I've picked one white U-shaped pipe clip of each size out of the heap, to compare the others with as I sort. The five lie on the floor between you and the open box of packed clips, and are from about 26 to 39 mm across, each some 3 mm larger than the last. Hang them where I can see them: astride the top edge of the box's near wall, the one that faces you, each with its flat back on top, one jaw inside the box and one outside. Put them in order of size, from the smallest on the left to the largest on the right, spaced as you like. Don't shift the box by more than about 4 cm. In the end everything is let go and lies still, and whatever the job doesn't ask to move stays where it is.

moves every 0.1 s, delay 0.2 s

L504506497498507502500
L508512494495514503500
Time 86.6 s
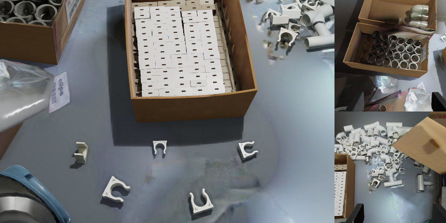C564 R584571346498587550600500503087 L405571341500588548600500500087

L519528486492526505494
L527540480490532505494
L535552474491535505491
L538555472492533504500
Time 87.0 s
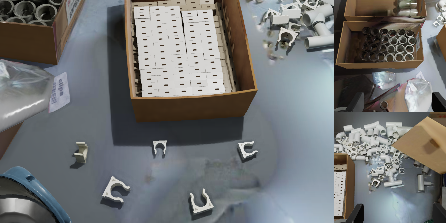C564 R584571346498587550600500503087 L409578338506591541598503479084

L539557471494531502495
L539556471495529501500
L539556471496528500495
L539556472496527500500
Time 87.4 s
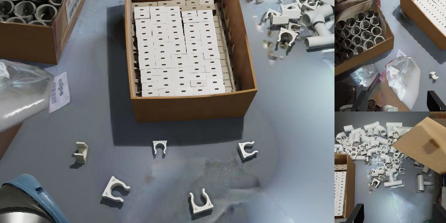C564 R584571346498587550600500503087 L423598328517595527580503440077

L538556472497526499495
L538557472497526498500
L539557472498526497495
L539557472498527497500
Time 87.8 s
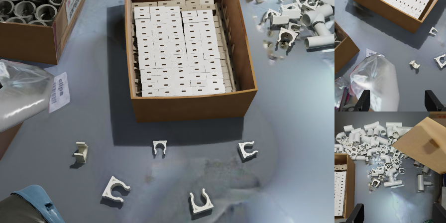C564 R584571346498587550600500503087 L438619318525596516555499417072

L538557472499527496494
L537557472499528495500
L537558473500530493494
L537558474500532492500
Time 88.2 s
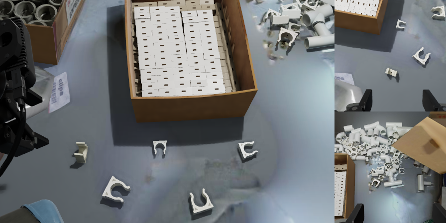C564 R584571346498587550600500503087 L452640308532595503524495403067

L534554477501534489494
L530550479501535488500
L519534486501528489495
L511523491501521492500
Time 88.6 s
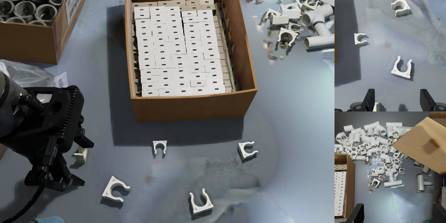C564 R584571346498587550600500503087 L465661299541590489482496402061

L503508498501509496500
L502504499501504498500
hold
hold
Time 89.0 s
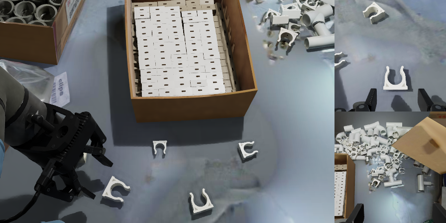C564 R584571346498587550600500503087 L469669296546587480459500409057

hold
hold
L501504500
L503507499
L506512498
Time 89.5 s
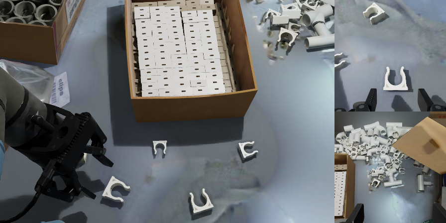C564 R584571346498587550600500503087 L469669296546586480459501409057

L507514497499499500500
L506515498
L505514498
L504510498
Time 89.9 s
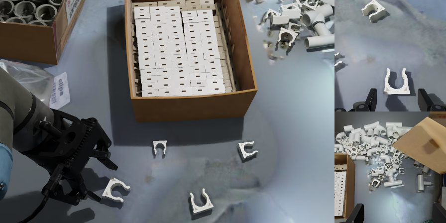C564 R584571346498587550600500503087 L471673296546586480460500409057

L503507498
L501503499
hold
L500500500501501500460
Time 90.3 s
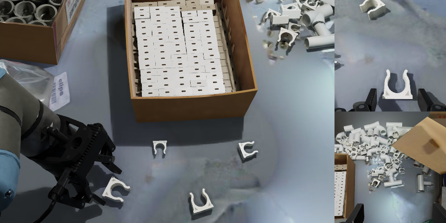C564 R584571346498587550600500503087 L472676295546586480460500408057

L500499500500500500460
L500498500500500500460
L500498500500500500460
L500498501501500501461
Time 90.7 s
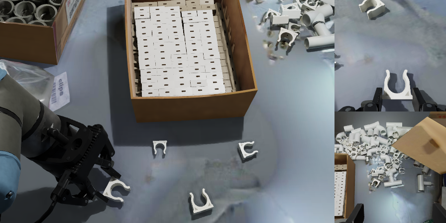C564 R584571346498587550600500503087 L472676295546586480460500409040

L500499501501500500461
L500500501500500500461
hold
hold
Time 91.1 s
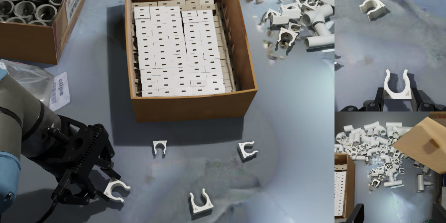C564 R584571346498587550600500503087 L472676295546587480460500408038

hold
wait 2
L500491500500500502490
L501483501500500503490
L506477504499498511490
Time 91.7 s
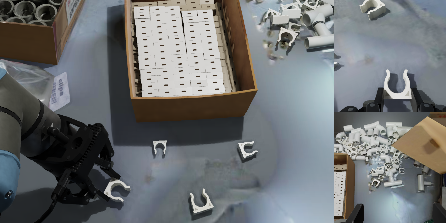C564 R584571346498587550600500503087 L472676295546586480460500408038

L511477507498497518490
L518476511498495527490
L521476514499494529490
L527475518501493533490
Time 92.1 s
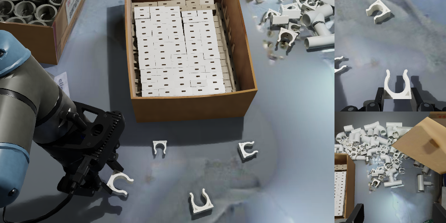C564 R584571346498587550600500503087 L475668297532593479463492408038

L531473519501493534490
L537471522503493535490
L539471524504493535490
L542472526507493535490
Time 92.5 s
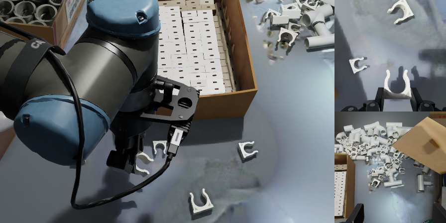C564 R584571346498587550600500503087 L485658304493598481477480405038

L543472527508493536490
L544474528510494536490
L544475529510494536490
L543479527512496535490
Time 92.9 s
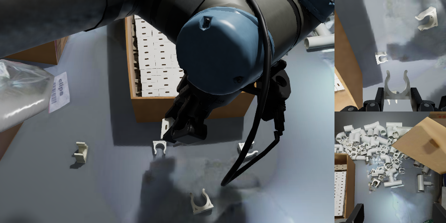C564 R584571346498587550600500503087 L500647314452586486495481402038

L542481526512496534490
L543487526510498524490
L544492527506499514490
L532502519502500505490
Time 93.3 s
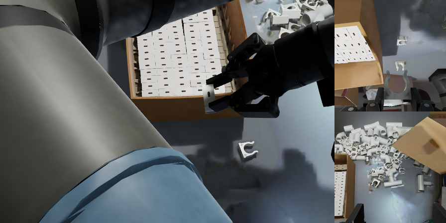C564 R584571346498587550600500503087 L516639324420559493506496400038

L521510512
L507510504
L503505502
hold
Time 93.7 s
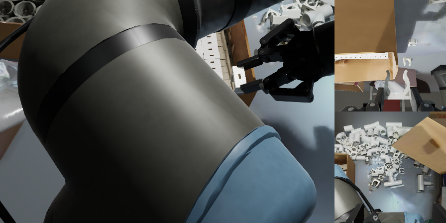C564 R584571346498587550600500503087 L527639331415553494507500400038

hold
L500505500
L501510500
L501516500
L500520500
L500520500
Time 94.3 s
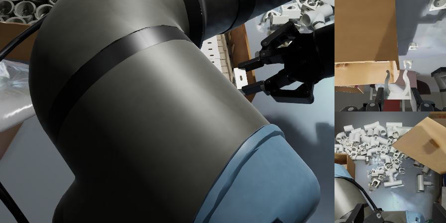C564 R584571346498587550600500503087 L527642332415553494507500400038

L500518500
L500513500
L500509499
L500505499
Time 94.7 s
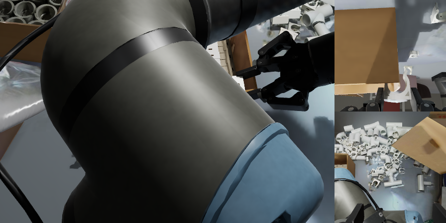C564 R584571346498587550600500503087 L527648332415553494507500400038

L500503499
L500501500500500501514
L500501500500500501514
L500500500500500500514
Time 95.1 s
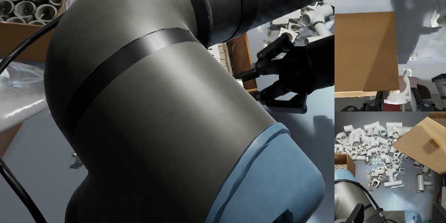C564 R584571346498587550600500503087 L527650331415553494507500400038

L500500500500500500512
hold
hold
hold
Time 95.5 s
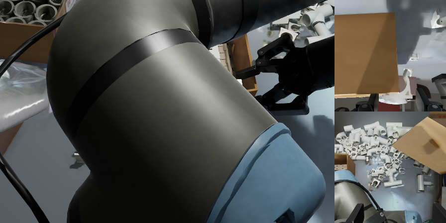C564 R584571346498587550600500503087 L527650331415552494507500400052

hold
L506493501
L512485501
L508471497493509492500
L500464493486517484500
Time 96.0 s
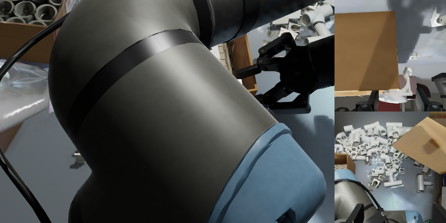C564 R584571346498587550600500503087 L529648332415552494507500400052

L482469487479527477500
L471482485478531476500
L457499481479536476500
L453506481482537477500
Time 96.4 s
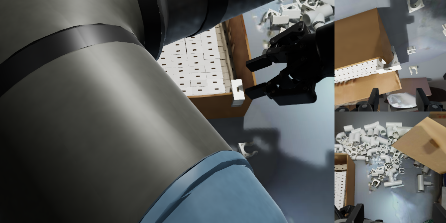C564 R584571346498587550600500503087 L527638329427568502482483403052

L450518481485539478496
L449526481487540479500
L452540483491543480494
L456547485494545480500
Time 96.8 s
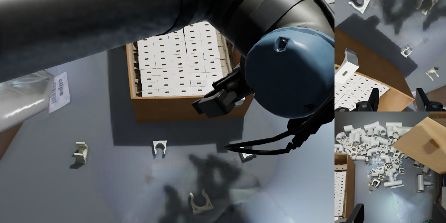C564 R584571346498587550600500503087 L510642322454588513433476429050

L469552490497542483500
L479551494499537485500
L491540499501525491500
L494529500501517494500
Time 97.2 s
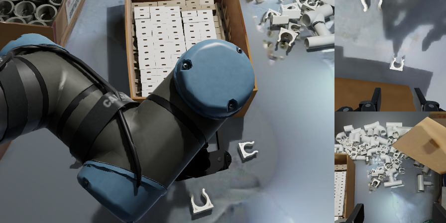C564 R584571346498587550600500503087 L496660316487596523403493477046

L499513501501507498500
L499506500
hold
hold
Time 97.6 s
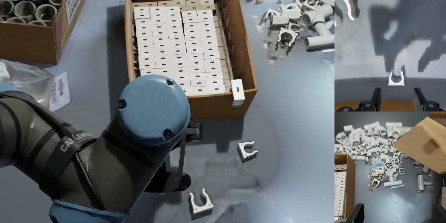C564 R584571346498587550600500503087 L494669316499597526400500497046

L500503501
L500507501
L500512502
L499515502
L499515502
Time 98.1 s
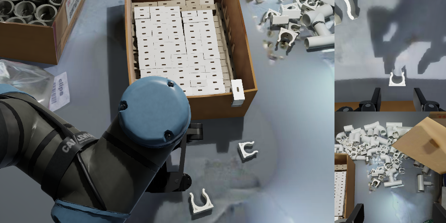C564 R584571346498587550600500503087 L494671317499597526400500497046

L499514502
L500510501
L500508501
L500503500
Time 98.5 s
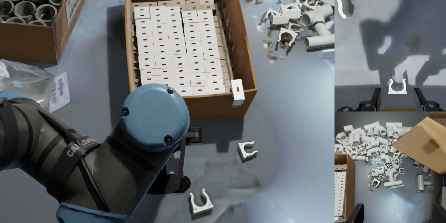C564 R584571346498587550600500503087 L494676317499597526400500497046

hold
L499500500500500500460
L499500500500500500460
L500499500500500500460
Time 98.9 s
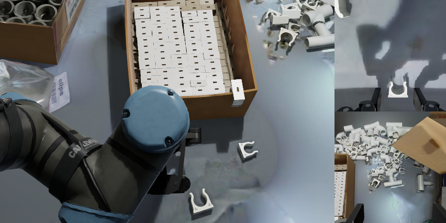C564 R584571346498587550600500503087 L494677318499597526400500497046

L500498500500500500468
L500498500500500500475
L500498500500500499475
L500499500500500499475
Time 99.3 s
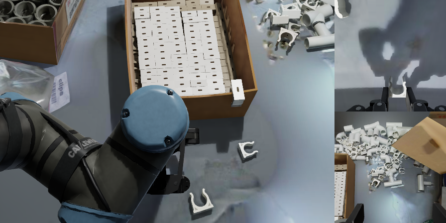C564 R584571346498587550600500503087 L494677318499597526400500497025

hold
hold
hold
L500496493500498500490
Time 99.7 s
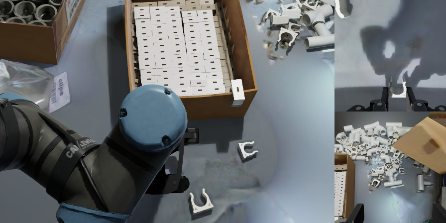C564 R584571346498587550600500503087 L494677317500597526400500497025

L499491486500497500490
L499489465499486500490
L498490449499476500490
L498498438500468500490
L497505439501468501490
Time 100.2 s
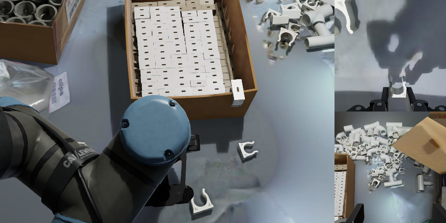C564 R584571346498587550600500503087 L493674310497597525401500486025

L498510453501475501490
L499510467500482500490
L500506486500492500520
L499503494500497500520
